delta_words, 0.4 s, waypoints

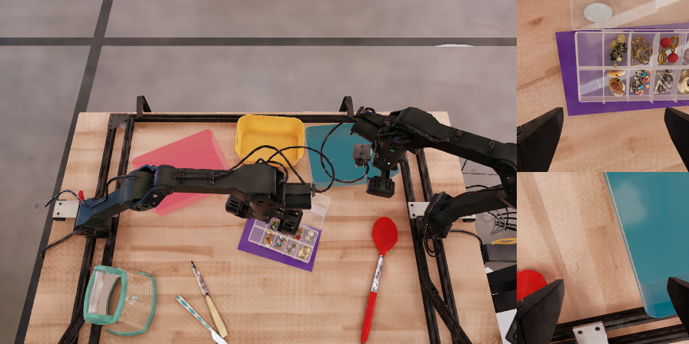R 311 910 410, 0 100 1, 22 -1 98, 70. L 15 917 283, 4 100 1, 93 -4 -36, 70. Camera 1052, 0 91 41, 100 0 0

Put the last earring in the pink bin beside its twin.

done
